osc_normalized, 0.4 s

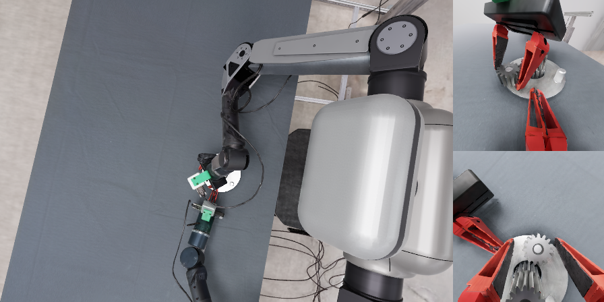R 354 61 31, 38 31 -87, 62 -79 -1, 60. L 317 108 16, -17 -93 -33, -98 17 2, 0. Camera 291 20 925, 1 -7 -100, -99 -16 0

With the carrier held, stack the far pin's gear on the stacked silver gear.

[0.003, -0.005, 0.005, 0.000, 0.000, 0.000, -0.05, 0.000, 0.000, 0.000, 0.000, 0.000, 0.000, 1.00]
